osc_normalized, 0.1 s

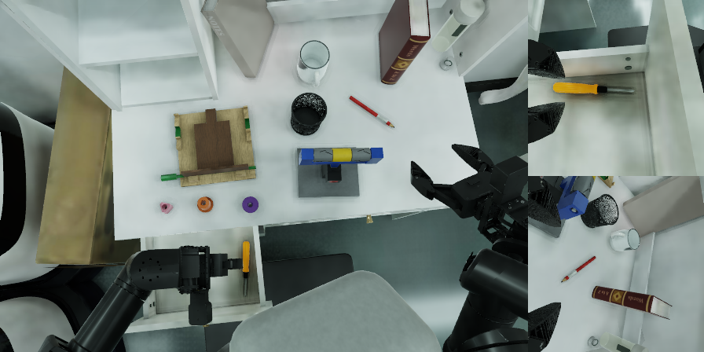R 377 -334 220, 79 22 -58, 27 -96 1, 92. L 185 133 -86, -3 -30 -95, 7 95 -30, 29. Camera 201 41 1003, 20 -2 -98, -10 -99 0

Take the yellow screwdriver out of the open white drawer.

[0.000, 0.000, 0.000, 0.000, 0.000, 0.000, -1.00, 0.000, -0.009, -0.017, 0.006, -0.004, -0.018, 0.38]
